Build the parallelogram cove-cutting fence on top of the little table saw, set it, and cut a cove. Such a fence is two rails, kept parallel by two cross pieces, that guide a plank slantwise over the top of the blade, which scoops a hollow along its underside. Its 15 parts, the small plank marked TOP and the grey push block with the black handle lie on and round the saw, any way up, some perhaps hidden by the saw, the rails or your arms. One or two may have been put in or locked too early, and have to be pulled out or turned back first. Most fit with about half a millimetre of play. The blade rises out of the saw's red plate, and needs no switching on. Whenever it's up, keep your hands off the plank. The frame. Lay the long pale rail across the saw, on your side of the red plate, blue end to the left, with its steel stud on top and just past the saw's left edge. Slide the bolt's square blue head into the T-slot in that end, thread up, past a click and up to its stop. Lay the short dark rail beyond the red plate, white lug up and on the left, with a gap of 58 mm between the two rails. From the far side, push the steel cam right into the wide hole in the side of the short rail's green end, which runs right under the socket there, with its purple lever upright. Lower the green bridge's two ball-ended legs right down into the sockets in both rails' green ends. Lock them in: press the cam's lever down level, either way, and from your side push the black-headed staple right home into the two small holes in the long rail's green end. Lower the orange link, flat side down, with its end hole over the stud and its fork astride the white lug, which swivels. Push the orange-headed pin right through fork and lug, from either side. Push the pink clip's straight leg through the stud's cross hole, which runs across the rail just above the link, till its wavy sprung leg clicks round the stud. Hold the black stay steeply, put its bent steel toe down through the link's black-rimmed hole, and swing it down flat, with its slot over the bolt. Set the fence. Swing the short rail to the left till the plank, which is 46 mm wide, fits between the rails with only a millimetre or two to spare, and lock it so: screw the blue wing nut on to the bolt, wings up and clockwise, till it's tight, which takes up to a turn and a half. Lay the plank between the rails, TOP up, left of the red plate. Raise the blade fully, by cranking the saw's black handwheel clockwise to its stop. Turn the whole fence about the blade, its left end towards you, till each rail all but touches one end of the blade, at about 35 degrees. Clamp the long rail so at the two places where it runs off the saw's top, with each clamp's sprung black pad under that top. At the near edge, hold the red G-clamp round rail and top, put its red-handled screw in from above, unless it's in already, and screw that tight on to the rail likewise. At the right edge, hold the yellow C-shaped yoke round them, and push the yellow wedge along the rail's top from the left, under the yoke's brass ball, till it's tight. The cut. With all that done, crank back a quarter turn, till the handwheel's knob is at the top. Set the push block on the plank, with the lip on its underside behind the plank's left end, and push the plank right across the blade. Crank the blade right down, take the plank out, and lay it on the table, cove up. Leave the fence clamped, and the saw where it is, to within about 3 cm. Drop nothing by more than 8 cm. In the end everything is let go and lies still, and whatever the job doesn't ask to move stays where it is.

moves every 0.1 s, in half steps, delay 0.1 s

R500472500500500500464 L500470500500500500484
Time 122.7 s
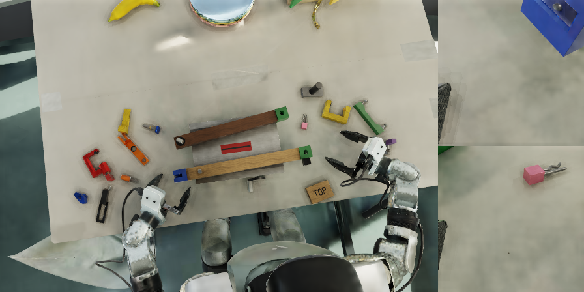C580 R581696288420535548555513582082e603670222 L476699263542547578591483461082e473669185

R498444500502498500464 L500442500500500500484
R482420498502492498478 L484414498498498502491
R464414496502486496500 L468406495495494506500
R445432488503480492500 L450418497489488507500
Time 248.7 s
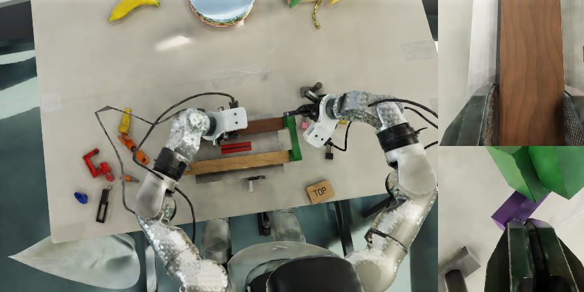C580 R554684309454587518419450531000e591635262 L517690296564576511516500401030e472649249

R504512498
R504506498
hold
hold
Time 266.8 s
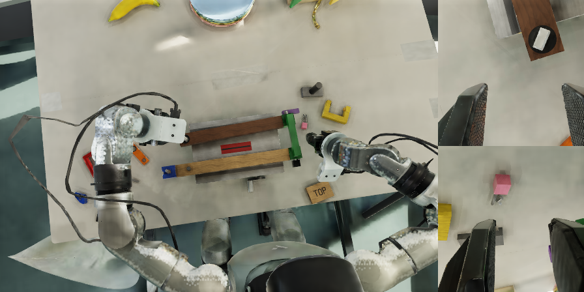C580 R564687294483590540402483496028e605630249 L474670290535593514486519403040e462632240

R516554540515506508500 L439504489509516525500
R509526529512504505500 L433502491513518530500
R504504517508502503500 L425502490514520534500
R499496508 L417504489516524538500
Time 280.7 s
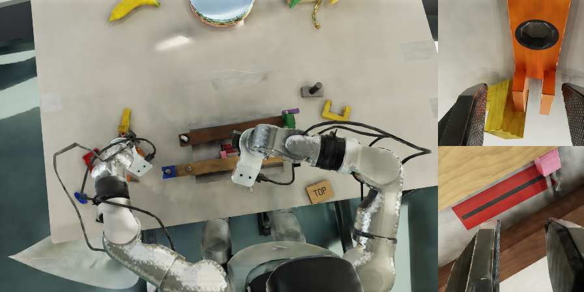C580 R516678285474596507407473527023e572628268 L437705293479586547424515437041e459642236

R520494522481544508500e514516500
R520496522481544508500e516516500
R518494522481542508500
R518492524481540508500
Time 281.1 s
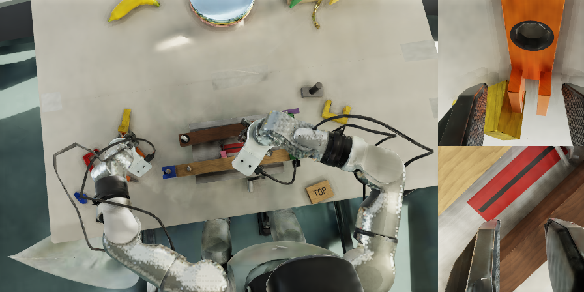C580 R519679288472596502418475552023e574631268 L436705292478586547423515437041e459642236

R520494522479542508500
R520494522479542508500
R520494520479542508500
R520494522479542508500
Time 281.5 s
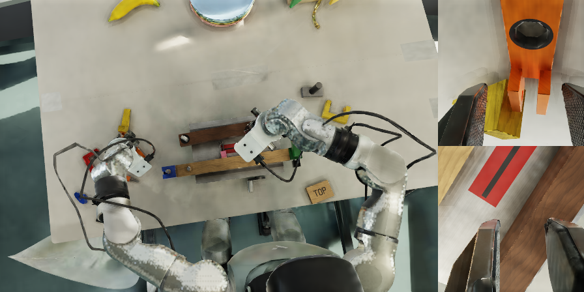C580 R523679292469595497434480572023e576632268 L436705292478586547423515438041e459642236

R520494522479542506500
R520494522479542506500
R520494520481538506500
R516496518483534506500
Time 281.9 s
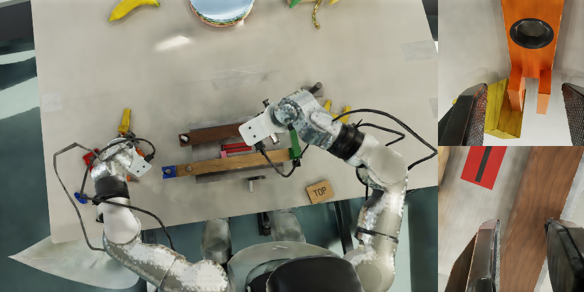C580 R527679295465593494454488588023e577633268 L436705293478586547423515438041e459642236

R512494515485528506500
R513494513487526505500
R511494511487524505500
R511496511487526505500
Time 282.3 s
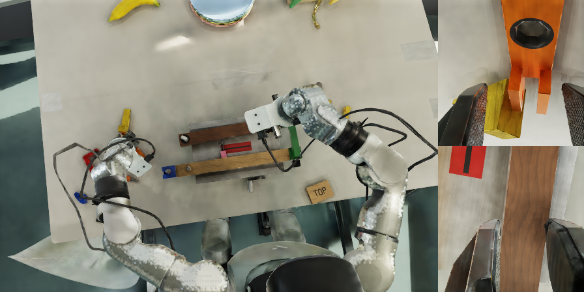C580 R529680298461592493469494595023e578634267 L436705293478586547423515438041e459642236

R509496511489522505500
R505494507494512503500
R502494504498506502500
R500494502
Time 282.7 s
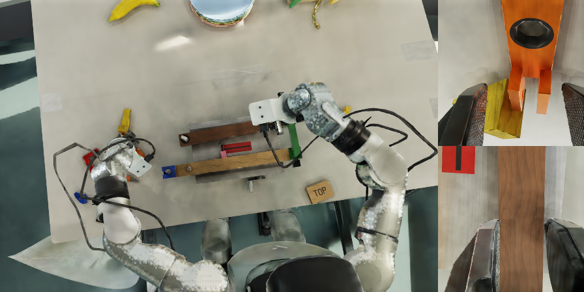C580 R531680299459591492479499598023e578634267 L436705293478586547423515438041e459642236

R500494502
R500494502
R500494502
R500494502
R500494502
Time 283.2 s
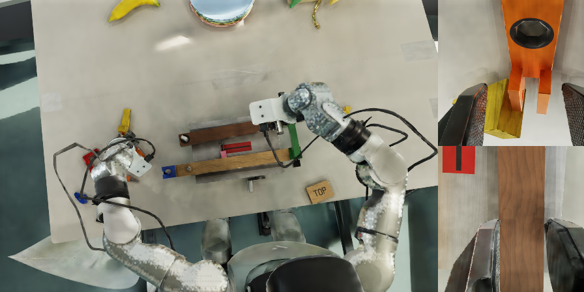C580 R531680299458591492480500598023e578634267 L436705293478586547423515438041e459642236

hold
hold
L500500500502500500460
L500500500502500500460
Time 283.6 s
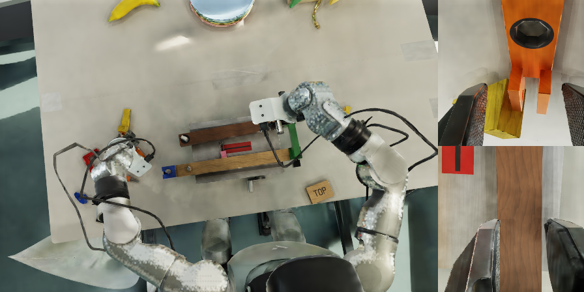C580 R531679300458591492480499598023e578634267 L436705293478586547423515438034e459642236

L500500500502500500474
L498502496500500500479
L498502498500500500480
L498502496498500500480
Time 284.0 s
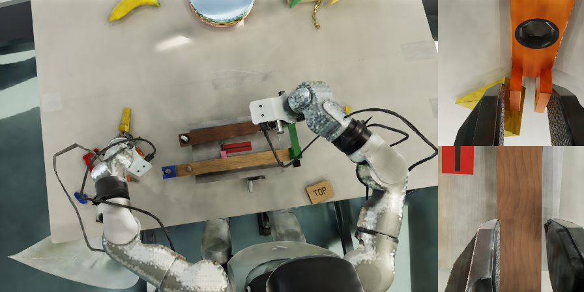C580 R531679300458591492480499598023e578634267 L436705293478585548423515438021e459642236

hold
hold
hold
hold
R494512499500500500520
